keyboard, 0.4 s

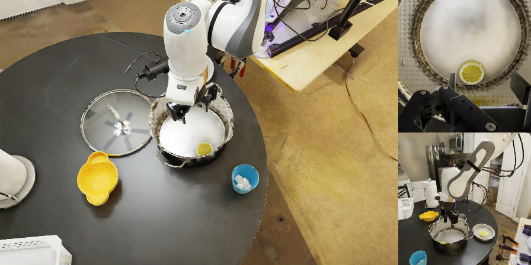R -17 758 429, 4 100 -5, 85 0 53, 71. Camera 904, 0 90 44, 100 0 0

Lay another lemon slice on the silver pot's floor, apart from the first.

> a11 f2 w105 i2 e10 z10
